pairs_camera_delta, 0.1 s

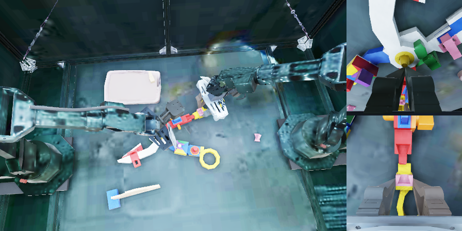R 109 -17 828, -17 42 89, -40 -85 33, 29. L -34 58 785, 29 16 94, -58 -75 31, 0. Camera 795, -1 -37 -93

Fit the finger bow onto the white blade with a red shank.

R: position x=-5 y=+7 z=+1 rotation rx=-0.3 ry=+0.6 rz=-0.1 grip=-12 | L: position x=-1 y=+2 z=+7 rotation rx=-0.4 ry=-0.5 rz=+0.3
